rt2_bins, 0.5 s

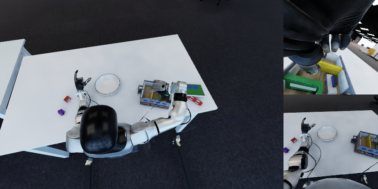R 274 -269 117, 30 -2 -96, -34 -94 -9, 27, tips -12 -77 133, -12 -117 132, 0 -81 80, 14 -82 76, 29 -85 72. L 466 183 118, 73 -65 24, 65 76 9, 88, tips -18 37 135, -21 148 127, 0 80 79, 14 84 74, 31 84 74. Camera -142 -125 831, 50 -6 -87, -14 -99 0

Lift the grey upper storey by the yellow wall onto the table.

0 129 138 126 115 140 127 169 128 128 128 128 128 128 128 128 128 128 128 128 128 128 128 128 128 128 128 128 128 0 128 128 128 128 128 128 128 128 128 128 128 128 128 128 128
